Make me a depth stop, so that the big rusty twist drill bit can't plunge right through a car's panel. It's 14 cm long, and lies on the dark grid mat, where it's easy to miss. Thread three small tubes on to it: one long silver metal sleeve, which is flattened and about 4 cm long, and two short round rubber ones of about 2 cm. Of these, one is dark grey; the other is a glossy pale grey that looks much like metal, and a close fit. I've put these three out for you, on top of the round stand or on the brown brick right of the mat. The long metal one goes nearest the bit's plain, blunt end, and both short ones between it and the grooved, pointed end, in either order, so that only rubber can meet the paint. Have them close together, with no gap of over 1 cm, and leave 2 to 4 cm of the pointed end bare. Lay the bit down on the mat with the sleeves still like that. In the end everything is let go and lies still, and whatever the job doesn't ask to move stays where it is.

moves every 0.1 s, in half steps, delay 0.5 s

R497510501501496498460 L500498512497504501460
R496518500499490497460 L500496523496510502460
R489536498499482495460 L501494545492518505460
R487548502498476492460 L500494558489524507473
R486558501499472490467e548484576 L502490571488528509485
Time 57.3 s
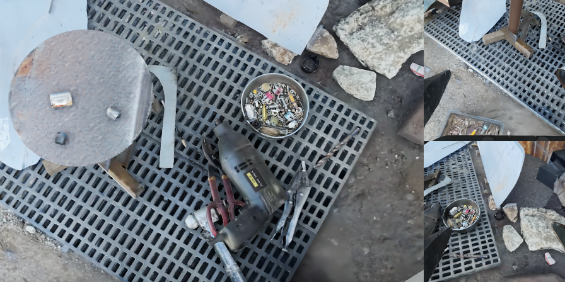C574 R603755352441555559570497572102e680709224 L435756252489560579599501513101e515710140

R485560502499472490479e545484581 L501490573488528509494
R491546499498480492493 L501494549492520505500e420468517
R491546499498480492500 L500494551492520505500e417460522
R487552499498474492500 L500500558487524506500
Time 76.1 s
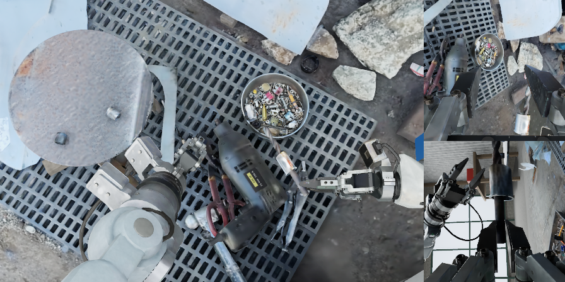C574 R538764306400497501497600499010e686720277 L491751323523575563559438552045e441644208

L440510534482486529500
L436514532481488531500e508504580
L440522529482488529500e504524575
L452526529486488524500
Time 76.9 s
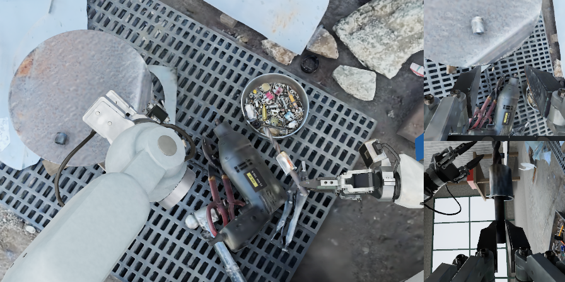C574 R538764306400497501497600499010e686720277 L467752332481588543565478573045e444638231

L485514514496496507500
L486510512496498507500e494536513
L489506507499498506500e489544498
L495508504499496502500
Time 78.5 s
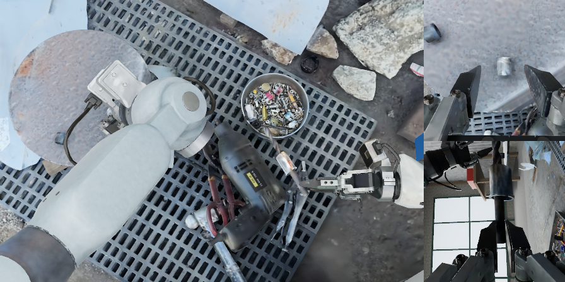C574 R538764306400497501497600499010e686720277 L456760338460587530560500580045e444655246

L498512503500500500491
L497522505500500500491
L498526503500500500493
L498516499e495528497
L498514499e494530494
L499514502
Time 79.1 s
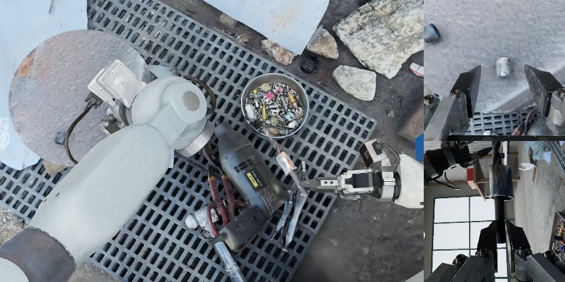C574 R538764306400497501497600499010e686720277 L455761338460587530560500580043e444657245

L499514502
L499512502
L501512503
L499514502
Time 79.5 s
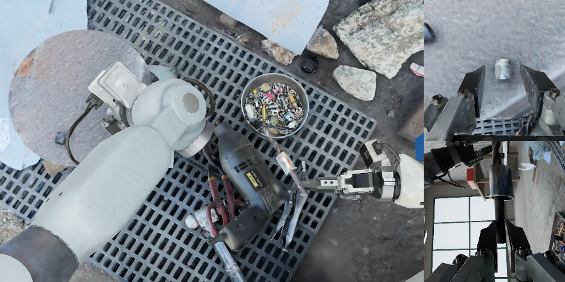C574 R538764306400497501497600499010e686720277 L455764339460586530560500580036e444660246

L499512502e498520496
L498508499e498518496
hold
hold
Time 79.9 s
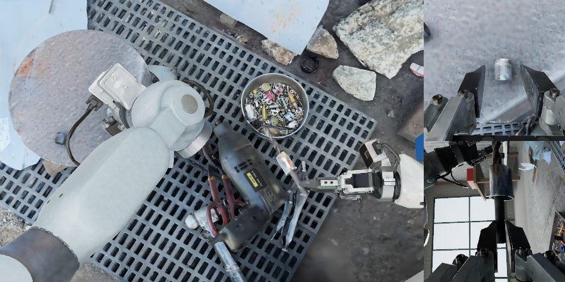C574 R538764306400497501497600499010e686720277 L455766339460587530560500580036e443663246

hold
L500500500500500500464
L500500500500500500464
L500500500500500500475
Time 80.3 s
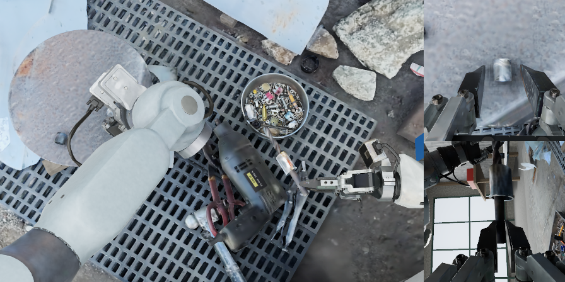C574 R538764306400497501497600499010e686720277 L455768340460587530560500580036e443665246

L500500500500500500483
L498500499500500500483
L498500499500500500483
L503484499
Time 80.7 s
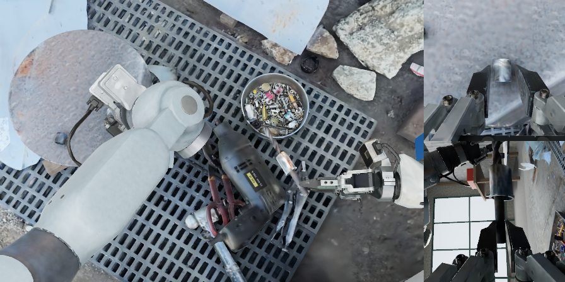C574 R538764306400497501497600499010e686720277 L455768340460587530560500580017e443665246

L507470500
L521444503
L532430505
L540444510508510486490
L543468510514518476490
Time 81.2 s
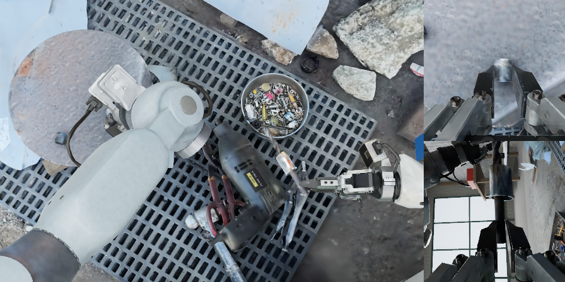C574 R538764306400497501497600499010e686720277 L454767339460587530560500580017e443664246

L538490499517516473490
L550496502517518473490e483530431
L556504501515518472490e486536438
L556508501515518472490
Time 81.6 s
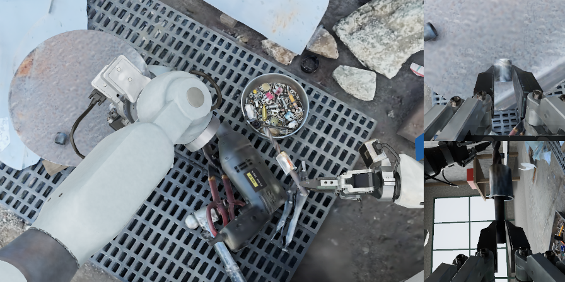C574 R538764306400497501497600499010e686720277 L460757340464588533562496578017e442662242

L555508503515518472490
L553508501515516472490
L553508501515516472490
L554508500514518473490
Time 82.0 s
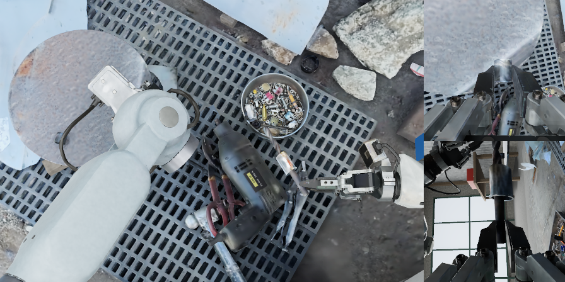C574 R538764306400497501497600499010e686720277 L469756341486588546568475568017e439664230

L549508499514518473490
L546508502514516473490
L546512502514514473490e500500496
L547512503515516472490e500496507
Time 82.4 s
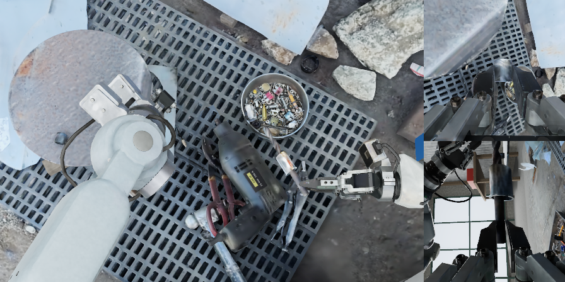C574 R538764306400497501497600499010e686720277 L480757342511582556569453555017e438669221

L545514499514518473490
L541512501513516475490
L547516500511516474490
L548516498512516472490e503506542
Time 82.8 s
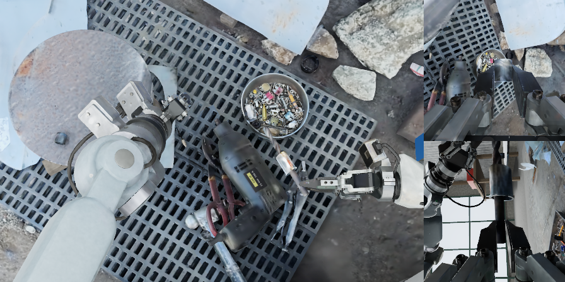C574 R538764306400497501497600499010e686720277 L491757343534571562564434540017e438672217

L547516500512516472490e505502554
L542518500513516475490
L542516500513516475490
L544522494513516475490e514526562
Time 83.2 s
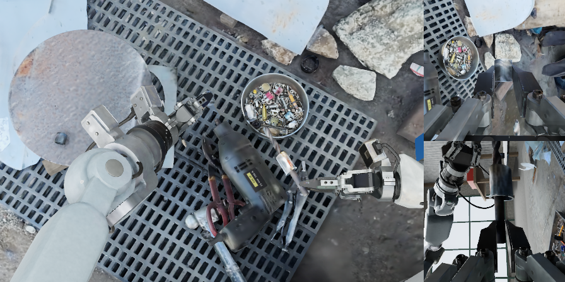C574 R538764306400497501497600499010e686720277 L502758344554555563554419524017e438673220

L524516498507510485490e511502556
L517520491501506494490
L519508492503504495490
L526512488504504493490e508494533
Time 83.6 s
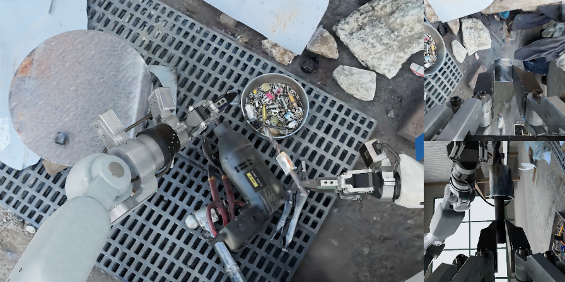C574 R538764306400497501497600499010e686720277 L512759344572536560538408509017e439676229

L522510487503504495490e508486537
L510510492
L505504496
L506502494
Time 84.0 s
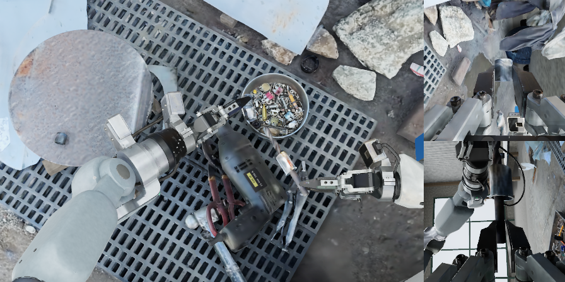C574 R538764306400497501497600499010e686720277 L518761343578526557530405503017e441678237

L511502490e505478522
L509504489e507474527
L512506488
L509504489
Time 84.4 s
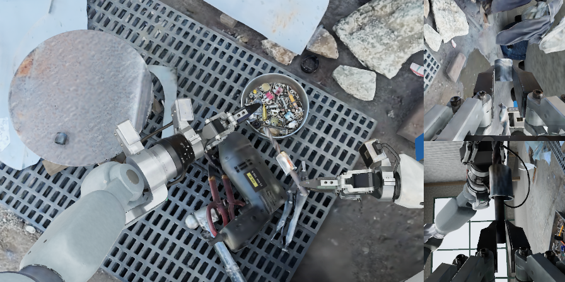C574 R538764306400497501497600499010e686720277 L521762342579524556528404501017e442677242

L509502494
L505500496e505488515
Le505488515
hold
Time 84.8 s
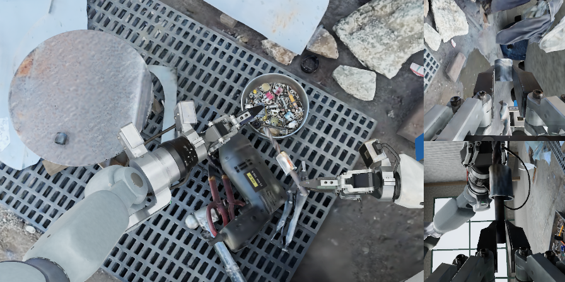C574 R538764306400497501497600499010e686720277 L522763340579524556528404501017e443675244

hold
hold
hold
hold
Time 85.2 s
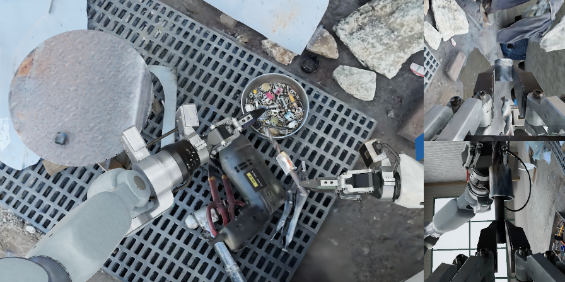C574 R538764306400497501497600499010e686720277 L523764339579524556528404501017e443674245

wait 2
L503500490498498499490
L504500481497498498490
L505502480
L504502486e502488508
L503502490e503486514
L503502490
L500502493
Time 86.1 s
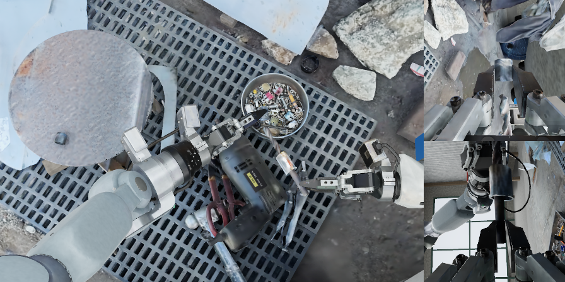C574 R538764306400497501497600499010e686720277 L524763338579524557527404502017e443673246

L498500496
L496500495
L496500495
L496500495498496499490e501492503
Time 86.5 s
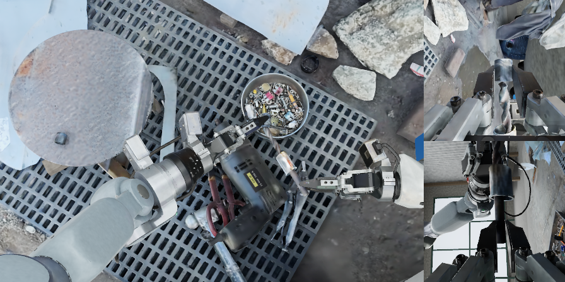C574 R538764306400497501497600499010e686720277 L525764336579524557527404503017e443671246

L496500495498492499490e500492500
L499502495500488500490
L500502493500484500490
L500502493498482499490
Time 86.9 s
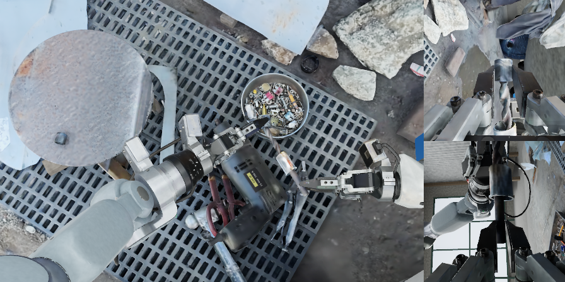C574 R538763306400497501497600499010e686720277 L524763335579524557527404503017e443671245

L502502492498482499490
L504502493500482500490
L504502493498482499490
L504502493499482497490
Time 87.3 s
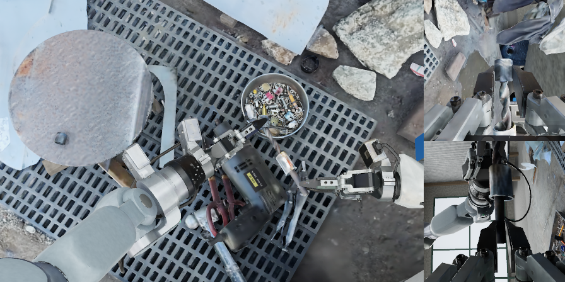C574 R538763306400497500497600499010e686720277 L523763335574524563527404505017e442670244

L504500493499482497490
L504502493498482499490
L506500494498482499490
L506500494498484499490e496522479
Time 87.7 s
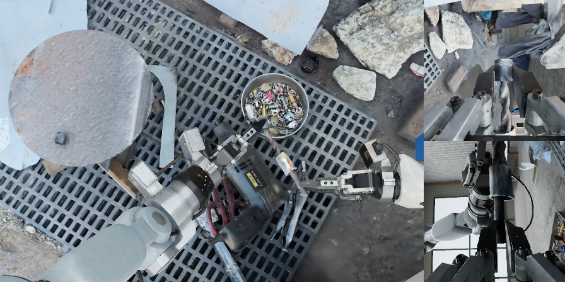C574 R538763306400497500497600499010e686720277 L523763334565524573526404509017e441671240

L506500494499486497490e498524480
L504500498501492498490
L504502498
hold
